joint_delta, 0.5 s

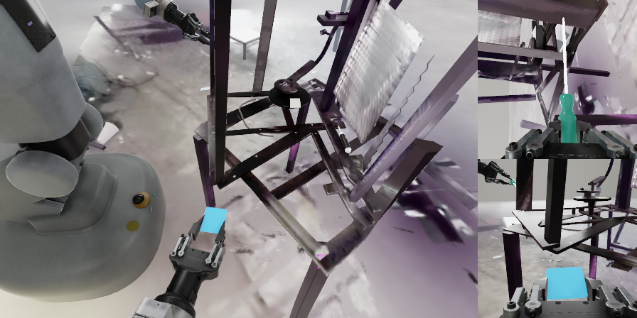R joints -48 22 -7 76 59 26 -64, 423 -265 546, 31 92 -22, 95 -32 1, 45. L joints 35 20 38 -107 12 -26 -29, 423 403 651, 78 -50 -39, -38 12 -92, 19. Camera 461 -521 1026, 5 67 -74, 100 -7 0

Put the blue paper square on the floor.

R457504518515460499537489 L530544499444482511500481
